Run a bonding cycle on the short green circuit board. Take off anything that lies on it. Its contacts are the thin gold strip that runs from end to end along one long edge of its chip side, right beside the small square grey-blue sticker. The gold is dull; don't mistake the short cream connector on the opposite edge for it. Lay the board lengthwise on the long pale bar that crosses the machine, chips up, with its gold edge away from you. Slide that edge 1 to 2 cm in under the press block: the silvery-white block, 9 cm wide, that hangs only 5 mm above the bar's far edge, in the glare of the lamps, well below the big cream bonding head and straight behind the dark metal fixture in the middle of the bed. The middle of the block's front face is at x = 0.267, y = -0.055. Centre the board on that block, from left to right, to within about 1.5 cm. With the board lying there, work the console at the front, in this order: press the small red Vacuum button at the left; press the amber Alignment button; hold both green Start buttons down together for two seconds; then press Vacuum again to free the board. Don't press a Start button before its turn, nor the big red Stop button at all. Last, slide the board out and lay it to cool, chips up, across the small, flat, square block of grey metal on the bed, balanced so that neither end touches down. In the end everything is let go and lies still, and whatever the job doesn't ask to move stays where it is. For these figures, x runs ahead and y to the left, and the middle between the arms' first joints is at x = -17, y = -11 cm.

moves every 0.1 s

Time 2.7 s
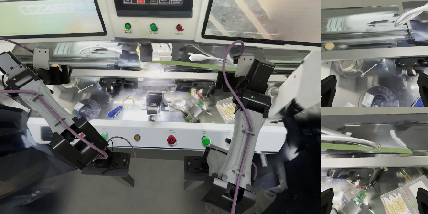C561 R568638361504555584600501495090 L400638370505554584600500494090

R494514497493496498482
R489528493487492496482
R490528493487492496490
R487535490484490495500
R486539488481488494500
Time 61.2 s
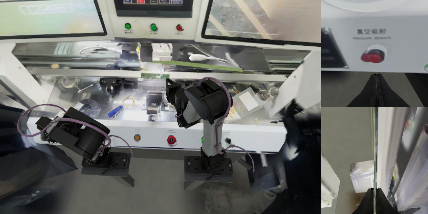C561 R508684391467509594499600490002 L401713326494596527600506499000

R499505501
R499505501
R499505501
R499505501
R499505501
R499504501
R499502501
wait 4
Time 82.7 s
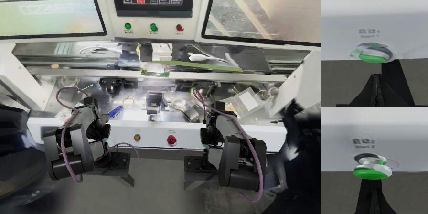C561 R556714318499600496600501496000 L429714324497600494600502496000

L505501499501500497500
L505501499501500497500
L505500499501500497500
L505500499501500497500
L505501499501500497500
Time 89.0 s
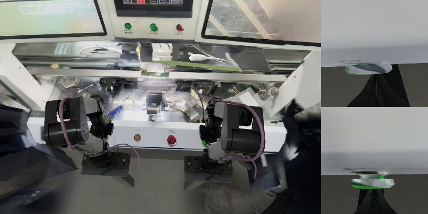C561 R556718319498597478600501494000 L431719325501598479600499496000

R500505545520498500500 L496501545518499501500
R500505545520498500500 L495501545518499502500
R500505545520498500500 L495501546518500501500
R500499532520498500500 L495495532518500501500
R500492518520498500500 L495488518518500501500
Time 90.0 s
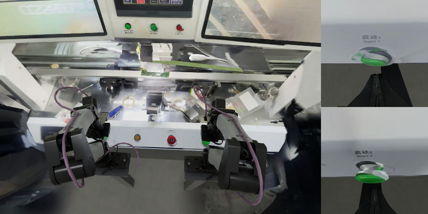C561 R557711321500600501600500494005 L429712325498600500600502498000

R495471493502504501532 L486475488502502498500
R494468507508509502522 L474474494506503499500
R492470519514513503500 L466474502511505500500
R490478521515516504500 L462482504513507501500
R490482523515517506500 L461489507514509502500
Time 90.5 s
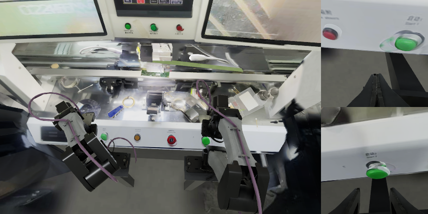C561 R555700325499599515598504482031 L416705321498600508600502507000

R491481528517518507500 L458493511515510504500
R491479534520518508500 L453494516517510506500
R490476538523517509500 L456502518517509507500
R490475540524517510500 L461510519516509508500
R490473542524516511500 L473519517512508507500
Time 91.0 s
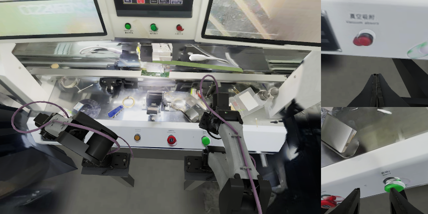C561 R552694334496594535591517464031 L404708322498598521600501504000

R490472543524516512500 L483526514509507507500
R489471544524515514500 L488518512506505506500
R488470545525514515500 L488507511506503505500
R486470545526513516500 L486498511506502506500
R484471544525512517500 L490497509505502504500
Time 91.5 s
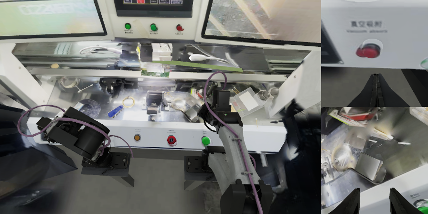C561 R549686347491582557580540455031 L402714324496597524600504500000

R482474542525511518500 L494497507504501503500
R481476540523511519500 L495498506503501502500
R478477540523510520500 L496498506503501501500
R477475541524510521500 L496498505503501501500
R475475541524510522500 L496498505503501501500
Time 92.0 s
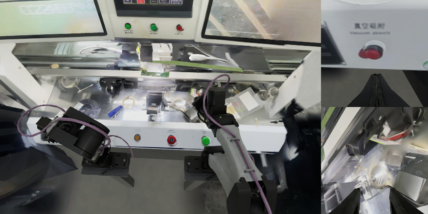C561 R541681359482564575563566459031 L401714324495597525600505500000

R475476539523510523500 L497498505503501501500
R474475538523509523500 L497498505503501501500
R475473537523509523500 L497498505503501501500
R476472534523508523500 L497498505503501501500
R477470532522508523500 L497498505503501501500
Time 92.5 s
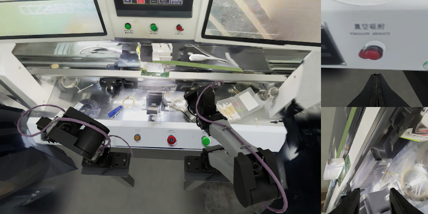C561 R531681369474548584542584465031 L401714325495597526600505500000

R479469529521507523500 L497498505
R479468527521505523500 L497498504
R479469525520504524500 L497499502
R478471523519503524500 L498499502
R476474523518502524500 L498499501
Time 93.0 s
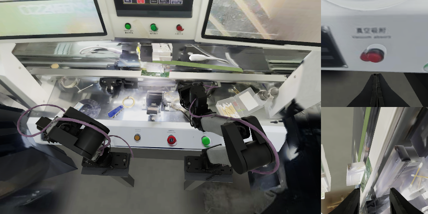C561 R522680379468532589519594473031 L401714325495596527600505500000

R474477523518502524500 L498499501
R476481522517502520500 L498499501
R479480521517502517500 L498499501
R487470517517503513500 L498499501
R490471514516503510500 L498499501
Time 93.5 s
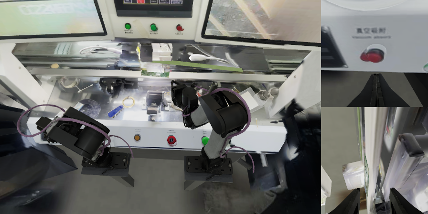C561 R514685386464522591504598478031 L401714325495596527600505499000

R492476511514503507500 L498499501
R492486510511502505500 L498499501
R495488507509502504500 L498499501
R496487505509502504500 L498499501
R496485505509502504500 L498499501
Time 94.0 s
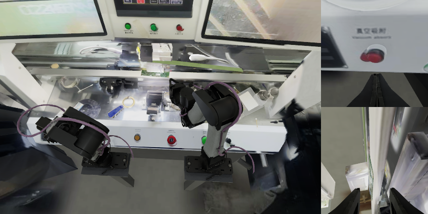C561 R512685389464517592502598483031 L401714325495596527600505499000

R495489505508502503500
R495491505507502503500
R495491505507502503500
R496490504507501503500
R497488502507501502500
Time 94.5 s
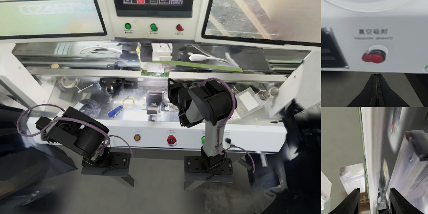C561 R510688390465516592501599483031 L401713326495596528600506499000

R498486501507501502500
R499486501507501502500
R499486500507501502500
R499486500507501502500
R499487500506501502500
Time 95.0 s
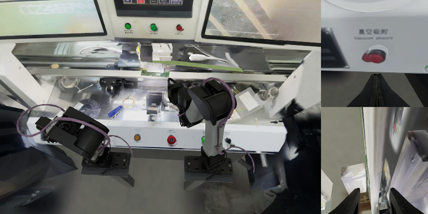C561 R510687390465515592501599484031 L401713326495596528600506499000

R499488500506501502500
R499488500506501502500
R499488500506501502500
R499488500506501502500
R499488500506501502500
R499489500505501501500
R500491500504501501500
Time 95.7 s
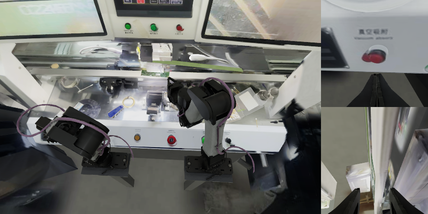C561 R510685391465512593499599487031 L401713326495596528600506499000

R500494500503501500500
R501496500
R500497500
R500498500
hold
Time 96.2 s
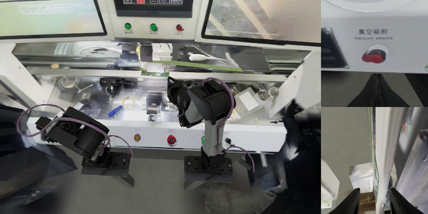C561 R510684391465511593499599488031 L401713326495596528600506499000

hold
L500501503499501498500
L499502505499502497500
L498503506499502496500
L500505506498502495500
L501506507498503495500
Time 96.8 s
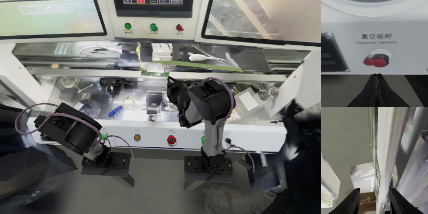C561 R510684391465510593499599489031 L400715327500597526600501498000

L501505505498502496500
L501505505498502497500
L501505505498502496500
L501505505498502497500
L501506504498502496500
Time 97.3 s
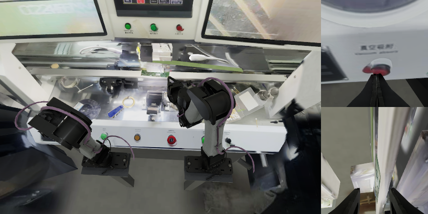C561 R510684391465510593500599489031 L399716329505597523600496494000

L502506505498502496500
L502506504498502497500
L503506505498503497500
L500500500500500500500
hold
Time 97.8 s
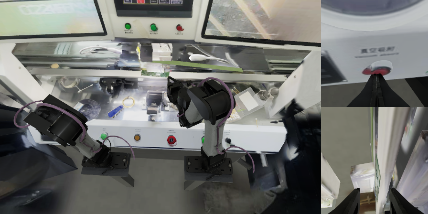C561 R510684391465510593500599489031 L399717329509598520599492493000

hold
hold
R499500503 L502497497503499504500
R498501506 L503494493504497508500
R497501507 L503494494504497507500
R497501508501500500500 L503495493503497506500
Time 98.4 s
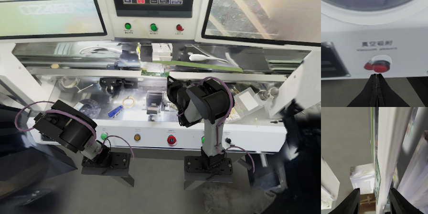C561 R509684392465510593499599490031 L399715328500597525600501495000

R498501507 L504497492502497504500
R498501507 L506498490502497504500
R498498507 L506498492502498504500
R498498508 L505500495
R498499509 L504502496
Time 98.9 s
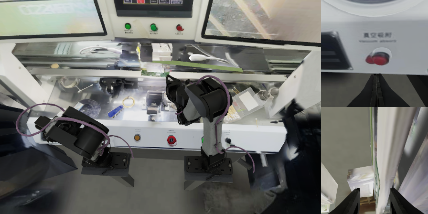C561 R508685394465509593499600490031 L399713326494596529600507499000

R498500509501500500500 L504503497
R499500506 L504503497
R500501503 L504503497
R501499502 L504503497
R501499502 L504503497
R501499502 L504503497
R501499502 L504503497
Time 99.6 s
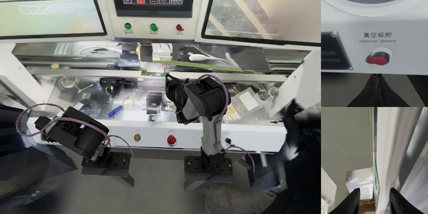C561 R507685396465509593499600491031 L400713326494596529600507499000

R501499502 L504503497
R501499502 L503502498
R500499502 L502501498
R500498501
hold
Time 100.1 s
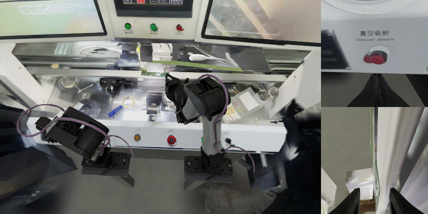C561 R507685396465509593500600491031 L400713326494596529600507498000

hold
hold
R499499500500499500468
R497499499501498501468
R498499500501498501488
R498499500
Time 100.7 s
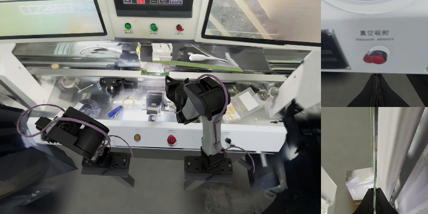C561 R507685396465508593499600491002 L400713326494596529600507498000

R498499500
hold
R499499495499499500499
R500499490
R500499488 L501486498
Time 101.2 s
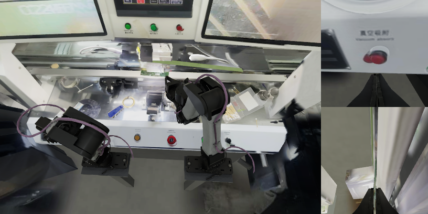C561 R507685395464508593499600491002 L400713326494596528600507499000

R501499485 L502471496499501500500
R501499485498500500499 L501457495
R500499487 L501465496
R500495486 L513470500497506498540
R501492485 L525473504496510496540
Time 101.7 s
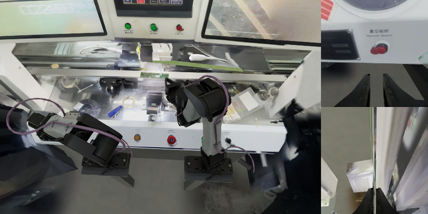C561 R506685392463508592500600491002 L401701325492595529600509496026

R501489483 L529466509496514497540
R502490487 L520472507497510499525
R501482485 L526468510495512500518
R501476481 L535464514494516500506
R496472478499497500499 L537458517495517501500
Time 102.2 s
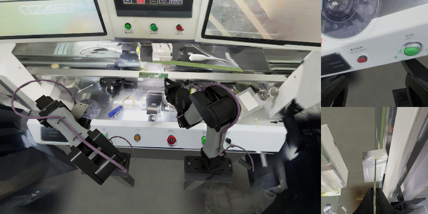C561 R505676387462506592499600493002 L413688332499596528595510471063

R493475478500493499499 L532460514496513502500
R490488480498491497499 L528466509494509501500
R491501482496492495499 L519478504494505500500
R486502482498489495499 L517476506496505501500
R483501482500486495499 L519475508496506502500
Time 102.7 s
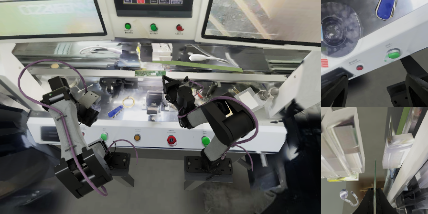C561 R502668383454504589500600496002 L424676336502597526587511453063

R480498481502484495499 L523469514497510503500
R484497483502487497499 L516475511498506503500
R484493483504486498499 L514476510498505503500
R482490482505485498499 L517474510498506504500
R479487481507483498499 L522467515500510504500
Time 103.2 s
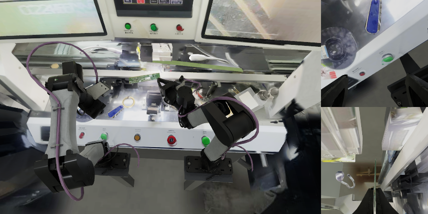C561 R496668379441505580505600498002 L434665341504597524577512438063

R484487484506487499499 L515474512501506504500
R483484485507486499499 L515476511500506504500
R481481485509486500499 L517474512499507504500
R479478484510484500499 L522468517500510504500
R483479487509487501499 L515475514501507503500
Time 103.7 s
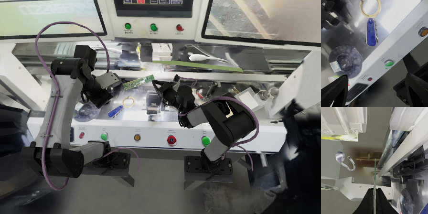C561 R490666375429502570508600505002 L443655347506597524565514426063

R481480486509486500499 L515484512501505503500
R481481486509486500499 L515490512500504503500
R480482486509485500499 L518491515501505503500
R482485487508487500499 L515492516502503503500
R483488487508488500499 L510497513502500502500
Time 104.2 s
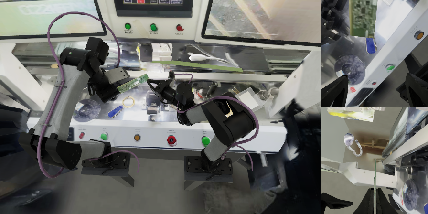C561 R485662372419498559507599514002 L450652350506597522557515419063

R485490488507489500499 L507500512503498502500
R486489489506490500499 L505502512503497501500
R487488490506491500499 L505504513503498501500
R488489490506491500499 L505506513502498501500
R488491490505492500499 L505507513502498501500
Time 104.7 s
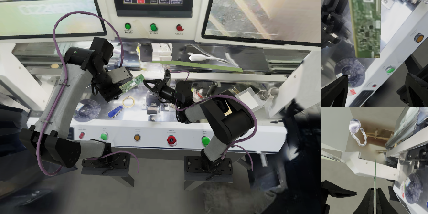C561 R481660370414495550507598521002 L452653351506597522557515419063

R488492490505492500499 L506507513503498501500
R491493492504494500499 L504505511503497501500
R493494494503495500499 L503502510503497502500
R496494495502497501499 L501500510503497502500
R496495496 L501500509503498501500
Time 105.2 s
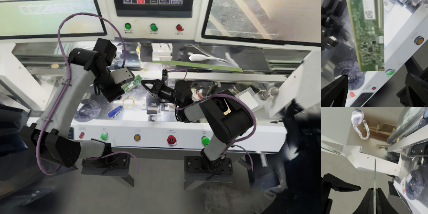C561 R479659368411495545506597524002 L454655352506597522557515419063

R497495497 L500500509502498501500
R497496497 L500500508502498501500
R497495497 L500500508502498501500
R497495497 L500500508502498502500
R497495497 L499500508502498502500
R497495497 L499500508502498501500
R497496497 L500499508502498501500
R497496498 L500499508502498501500
R498496499 L500499508502498502500
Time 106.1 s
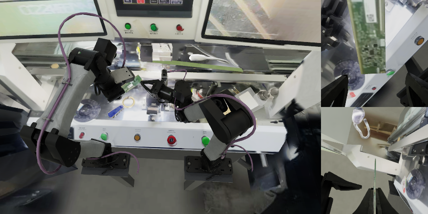C561 R478659368411494545506597524002 L454655352506597522557515419063

R499496499 L499499508502498502500
R499497499 L499499508502498501500
R499497499 L500499508503498501500
R499497499 L500499508503498501500
R499497499 L500499508503498501500
R499497499 L499499507502498501500
R499497499 L499499507502498501500
R499497499 L499499507502498502500
R499498499 L500499507502498502500
R500498500 L499499507502498501500
L500499507502498501500
L500499507502498501500
L500499507502498502500
L501505511502497501500
L502511514502495501500
L503511514502495501500
L503512515502495501500
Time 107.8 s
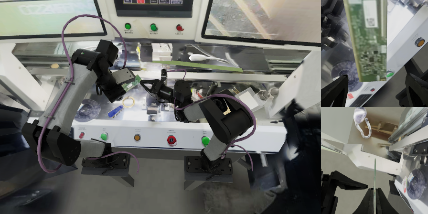C561 R478658368410494544505597525002 L454658354506598521559514420063

L503510515503496500500
L503510515503496500500
L502508513503497500500
L502507513503497501500
L501507512503497501500
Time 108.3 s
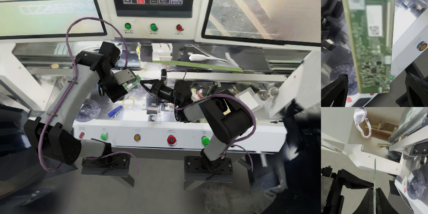C561 R478658368410494544505597525002 L455661355506597522560514422063

L501508512503498501500
L501509511503498501500
L501506511503498501500
L501503510503498501500
L500500510503498501464
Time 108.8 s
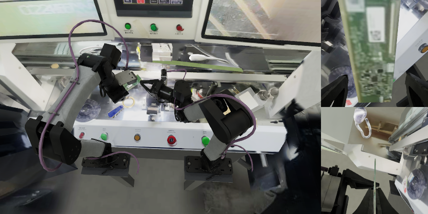C561 R478658368410494544505597524002 L455664356506597522561514422055

L500500509503498501464
L500501508502498501481
L501501508502498501491
L501501508502498501490
L501501508502498501490
L501501508
L501501508
L501501507
L501500507
